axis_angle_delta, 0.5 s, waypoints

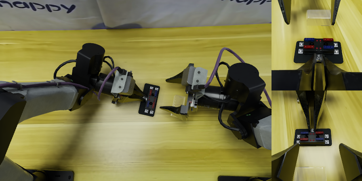R 260 -58 60, 19 94 -28, 98 -21 -2, 80. L 258 11 23, -19 -95 -22, -98 20 1, 10. Camera 138 16 605, 23 3 -97, 3 -100 -2

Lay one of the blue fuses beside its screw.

right position: 0.6 2.1 0.5; rotation: 0.92 -0.38 0.02 3.5; gripper: 8.0
left position: 0.0 0.4 -1.2; rotation: 0.70 0.44 0.57 3.6; gripper: 0.0
